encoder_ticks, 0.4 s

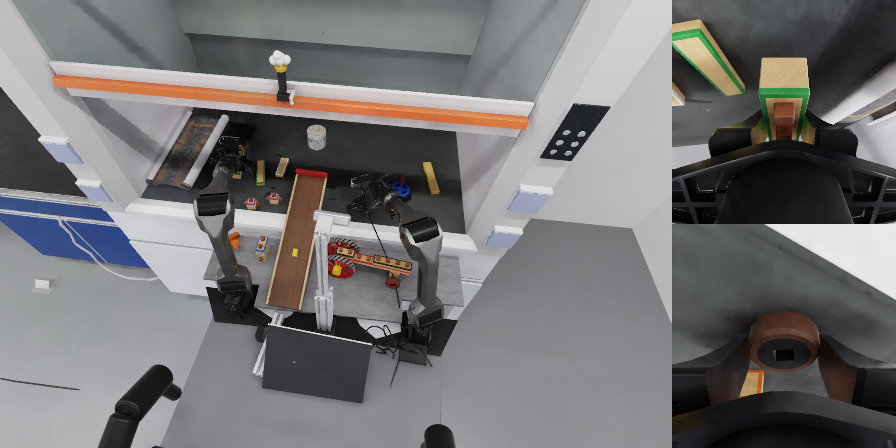R joints 31 110 -80 2 41 -2, 394 -64 22, 36 21 -91, -52 86 -1, 51. L joints 17 100 -71 3 19 6, 464 438 94, 69 22 -69, -19 97 13, 31. Camera -461 -101 1108, 57 10 -82, 17 -98 1
2404,3299,1140,2066,2516,2030,51,2242,3189,1243,2082,2269,2120,31

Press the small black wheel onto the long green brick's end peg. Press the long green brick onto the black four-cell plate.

2404,3230,1109,2093,2593,2134,36,2187,3113,1320,2208,2097,2125,16
